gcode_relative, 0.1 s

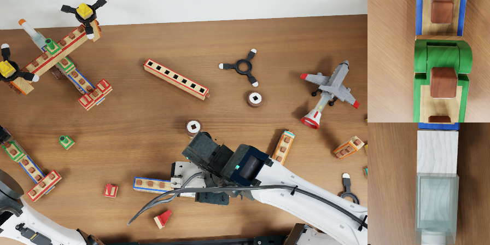R 158 -22 140, 3 24 -97, 99 -14 0, 55. L 299 522 91, 5 1 -100, 72 -69 3, 55. Camera 30 27 893, 36 -1 -93, -5 -100 -1

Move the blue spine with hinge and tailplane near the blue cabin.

T1 G91 G1 X0.0 Y0.0 Z0.0 A0.0 B0.0 C0.0 S55.6
T2 G91 G1 X-2.0 Y-1.1 Z-4.7 A-0.4 B0.3 C-0.1 S55.7
